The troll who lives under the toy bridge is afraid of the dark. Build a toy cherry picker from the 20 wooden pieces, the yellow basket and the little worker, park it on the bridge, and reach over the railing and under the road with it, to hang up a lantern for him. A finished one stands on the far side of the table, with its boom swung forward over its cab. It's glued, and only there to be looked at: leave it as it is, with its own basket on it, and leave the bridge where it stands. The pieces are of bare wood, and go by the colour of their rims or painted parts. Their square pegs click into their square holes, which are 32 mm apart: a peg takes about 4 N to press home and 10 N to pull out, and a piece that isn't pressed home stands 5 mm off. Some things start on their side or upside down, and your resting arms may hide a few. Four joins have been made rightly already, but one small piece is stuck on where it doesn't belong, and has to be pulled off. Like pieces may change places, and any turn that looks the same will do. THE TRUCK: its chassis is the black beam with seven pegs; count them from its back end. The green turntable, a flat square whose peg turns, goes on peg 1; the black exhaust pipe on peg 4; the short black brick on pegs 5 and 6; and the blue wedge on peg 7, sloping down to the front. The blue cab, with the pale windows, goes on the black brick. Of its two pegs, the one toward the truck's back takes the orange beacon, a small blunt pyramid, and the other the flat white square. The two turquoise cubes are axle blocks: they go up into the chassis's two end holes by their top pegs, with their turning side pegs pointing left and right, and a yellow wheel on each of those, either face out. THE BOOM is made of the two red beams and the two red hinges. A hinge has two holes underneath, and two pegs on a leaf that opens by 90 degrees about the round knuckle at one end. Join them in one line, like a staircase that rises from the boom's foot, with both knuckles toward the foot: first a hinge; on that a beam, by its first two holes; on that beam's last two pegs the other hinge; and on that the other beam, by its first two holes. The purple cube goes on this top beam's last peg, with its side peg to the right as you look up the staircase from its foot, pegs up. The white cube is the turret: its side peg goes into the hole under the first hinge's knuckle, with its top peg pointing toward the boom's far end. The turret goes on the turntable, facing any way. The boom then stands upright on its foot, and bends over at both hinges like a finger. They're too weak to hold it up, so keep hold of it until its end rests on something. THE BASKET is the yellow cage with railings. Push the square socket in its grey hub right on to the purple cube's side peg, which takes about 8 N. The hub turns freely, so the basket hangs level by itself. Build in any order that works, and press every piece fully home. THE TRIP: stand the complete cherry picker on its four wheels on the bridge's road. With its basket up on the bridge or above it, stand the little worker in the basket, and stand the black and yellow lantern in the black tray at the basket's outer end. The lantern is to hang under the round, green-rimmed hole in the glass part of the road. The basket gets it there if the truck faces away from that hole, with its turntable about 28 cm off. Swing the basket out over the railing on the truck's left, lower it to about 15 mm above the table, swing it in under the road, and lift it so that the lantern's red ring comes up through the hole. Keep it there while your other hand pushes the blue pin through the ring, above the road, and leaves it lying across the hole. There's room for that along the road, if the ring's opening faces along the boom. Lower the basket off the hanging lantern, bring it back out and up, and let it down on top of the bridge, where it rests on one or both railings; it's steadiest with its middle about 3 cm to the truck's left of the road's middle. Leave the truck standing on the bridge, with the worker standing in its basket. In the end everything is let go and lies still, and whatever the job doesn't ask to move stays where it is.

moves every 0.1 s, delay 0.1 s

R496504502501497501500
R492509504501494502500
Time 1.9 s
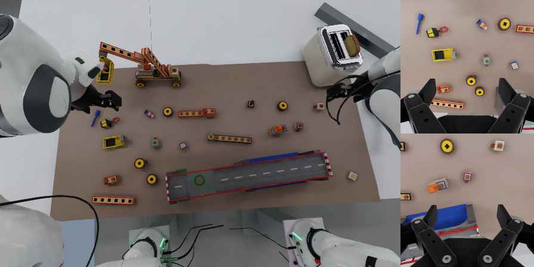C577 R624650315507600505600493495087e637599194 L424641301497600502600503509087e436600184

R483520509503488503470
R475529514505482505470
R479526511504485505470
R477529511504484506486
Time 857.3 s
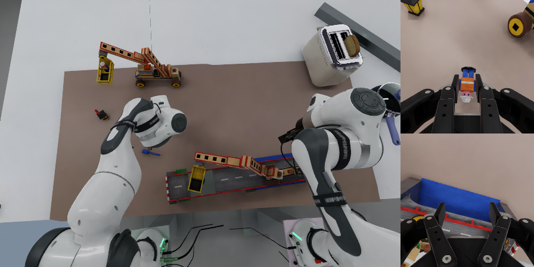C577 R588675288500600500591500542067e603606169 L436717328447577536551495586026e441608205

L510498486493494474490
L510500485494494473490
L512500484494494473490
L512499484495493473490
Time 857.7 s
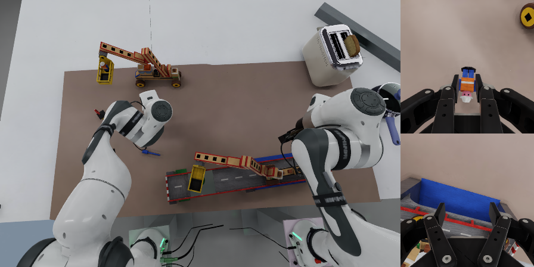C577 R588675288500600500591500542067e603606169 L438716324465590526541490591026e438606202

L512498484495493473490
L512497485496493473490
L511497485496493473490
L510498485496492473490
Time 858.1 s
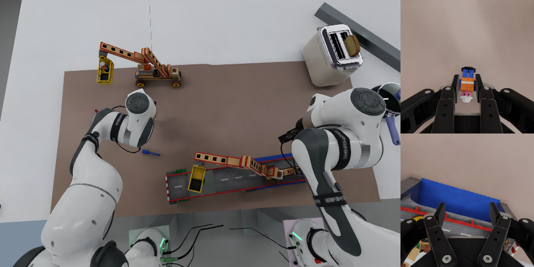C577 R588675288500600500591500542067e603606169 L442716320489598517529487595026e436605199

L510498485495492474490
L510498484495492474490
L511498485495492474490
L511497485496492474490
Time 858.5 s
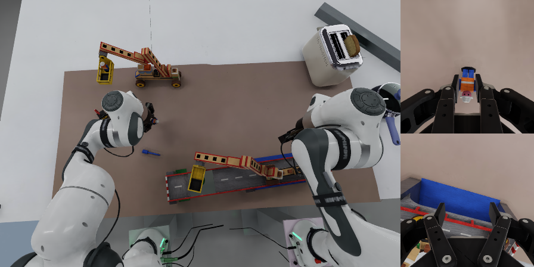C577 R588675288500600500591500542067e603606169 L445716315514598511516487598026e434605198

L510497486496492474490
L510498486496492474490
L510499486496491473490
L510500487496491473490
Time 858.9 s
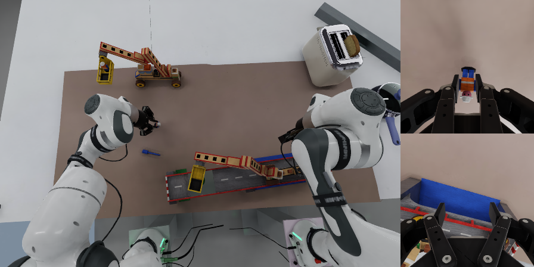C577 R588675288500600500591500542067e603606169 L448716311538592507504491599026e431605198

L510501489496491474490
L509503491496491474490
L508507496498492479490
L505511500499494483490
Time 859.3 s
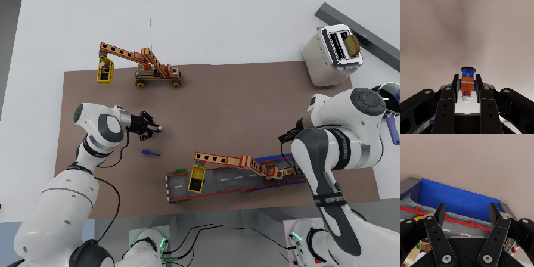C577 R588675288500600500591500542067e603606169 L451716305559581506494498600026e429605198

L504514504500496487490
L504513505501497489490
L503512507501497492490
L501511508502498494490
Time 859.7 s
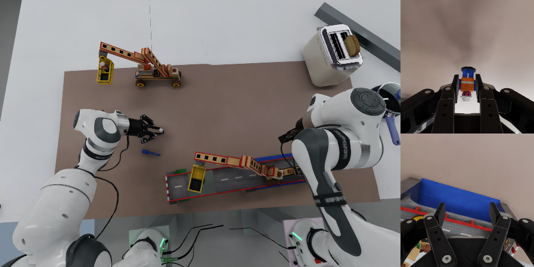C577 R588675288500600500591500542067e603606169 L452719303566575506490501599026e427606199

L501511508502498495490
L500509509503498495490
L499507509503498495490
L499505510503498496490
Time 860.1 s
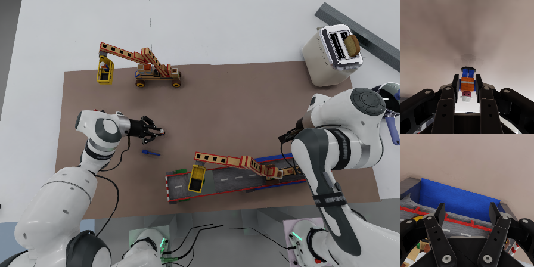C577 R588675288500600500591500542067e603606169 L453721303568574505490503599026e426607201

L498504510503498496490
L499503510503498496490
L499503510503498496490
L498504509503498497490
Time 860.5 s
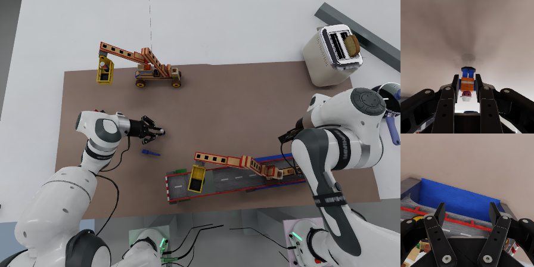C577 R588675288500600500591500542067e603606169 L453721303568573505490502599026e426607201

L498503507
L499502506
L500500505
L501498503
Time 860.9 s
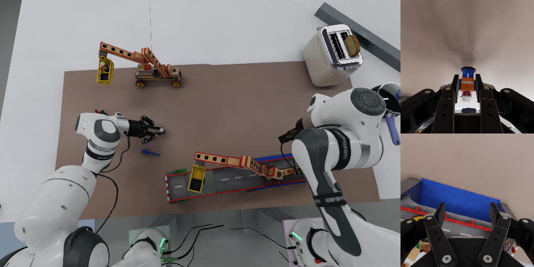C577 R588675288500600500591500542067e603606169 L453723305570571508488500599026e424608202

L501498502
hold
hold
hold
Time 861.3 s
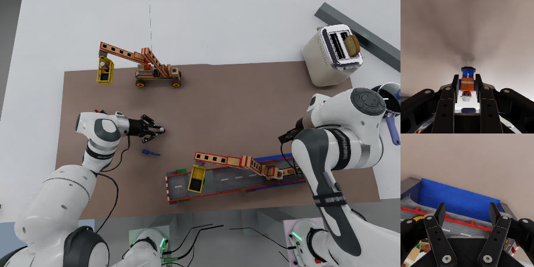C577 R588675288500600500591500542067e603606169 L453722305570571509488500599026e424608202

hold
L499502499
L499505499498500500490
L499508499
L498510499
L498510500497500500490
L498509500
L498507501
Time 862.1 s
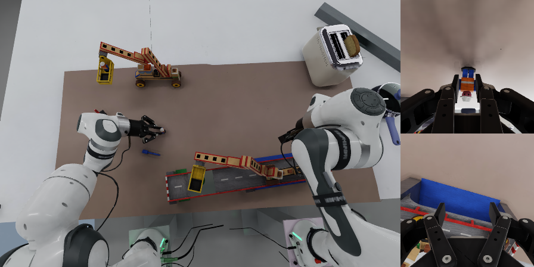C577 R588675288500600500591500542067e603606169 L453724305571570508488501599026e424609203

L497505500
L497503500
L497502500
L497502500
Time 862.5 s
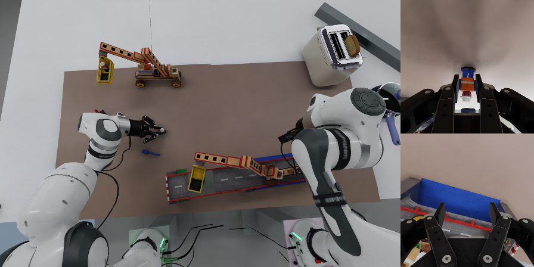C577 R588675288500600500591500542067e603606169 L453725305571570508488502599026e423609204

L497502499
L497502499
L498502499
L499502499
L500502498
L500501498
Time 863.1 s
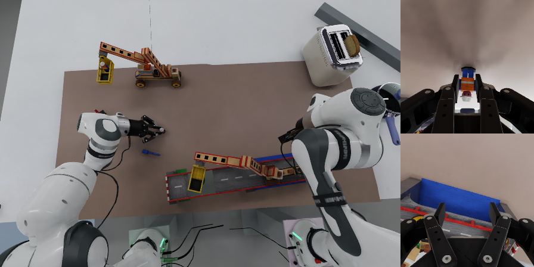C577 R588675288500600500591500542067e603606169 L452726306571570508487502599026e423609205

hold
hold
hold
L500501498500501500515
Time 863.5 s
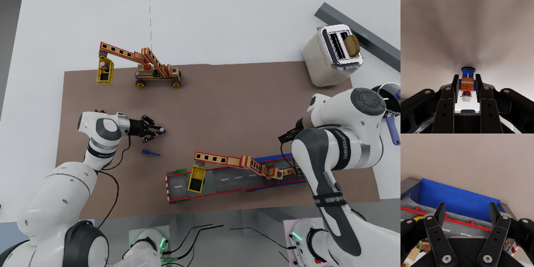C577 R588675288500600500591500542067e603606169 L452726306570571507488502599026e423609205

L500501498500501500515
L500501498500501500515
L500500498500500499508
hold
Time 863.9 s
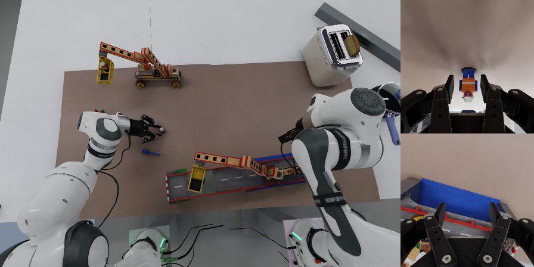C577 R588675288500600500591500542067e603606169 L452726305570571507488502599041e423610205

hold
L501498500
L501498500
L501498500
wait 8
L501493500
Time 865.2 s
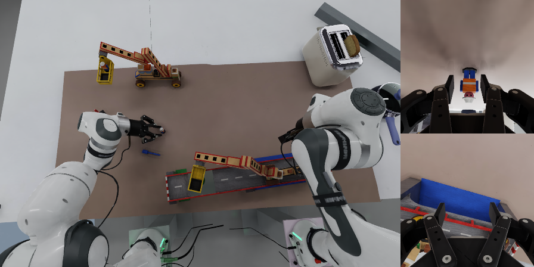C577 R588675288500600500591500542067e603606169 L452726305570571506488503599041e423610205

L500487500
L500473500
L499459500
L498453499501503502500
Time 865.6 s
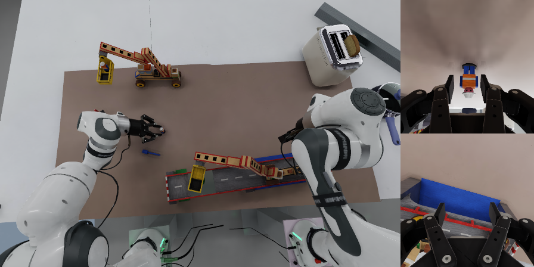C577 R588675288500600500591500542067e603606169 L453725305571570506489503599041e423609205

L498453498501505503500
L497466496502511506500
L496481495502516509500
L495493496503521510500
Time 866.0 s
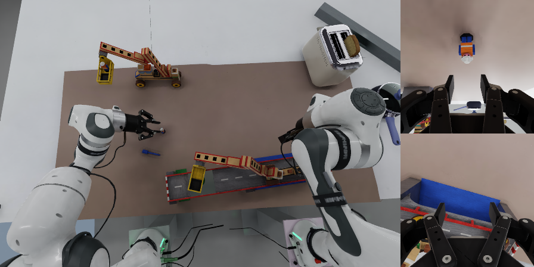C577 R588675288500600500591500542067e603606169 L454711306572569505494499600041e426606200

L496500498504524511500
L497504500505526511500
L498507503505527510500
L498509505505527510500
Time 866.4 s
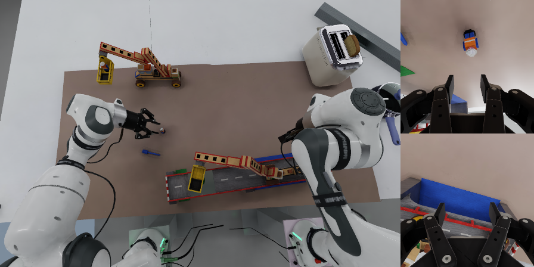C577 R588675288500600500591500542067e603606169 L454707303565575493518493598041e426606200

L497509507505527510500
L496509507505527510500
L496508507505527510500
L495508507505527511500
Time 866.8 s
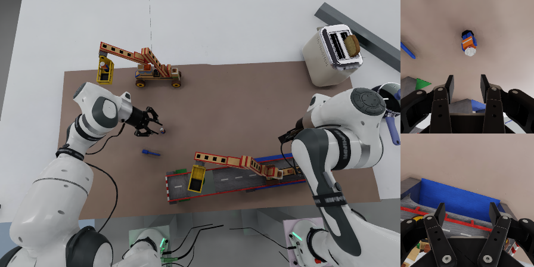C577 R588675288500600500591500542067e603606169 L455708303556581482544489589041e426608204

L495508507506527511500
L495507508506527511500
L495507507506527511500
L494507507506527511500
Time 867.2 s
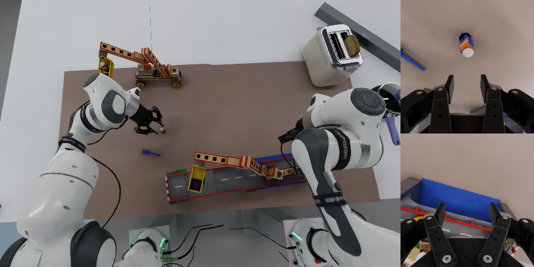C577 R588675288500600500591500542067e603606169 L455708303546585475564488576041e427610207

L494507508506527511500
L494507508506526511500
L494507508506526511500
L494507508506527511500
